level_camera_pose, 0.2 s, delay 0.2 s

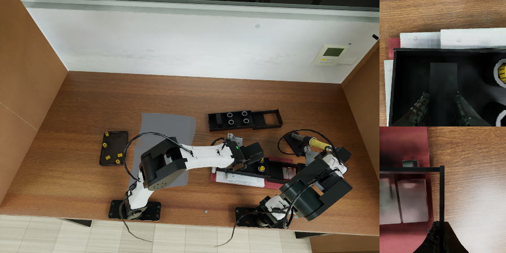R 492 871 293, 9 98 20, 98 -5 -18, 3. L 186 840 352, 12 90 42, 98 -5 -18, 23. Camera 925, 1 85 52, 100 -2 0
R623718323509598520598495482003 L546710338512590542598495482023

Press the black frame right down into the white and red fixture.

R623716323508598521598496481000 L547710338512590542598495483000
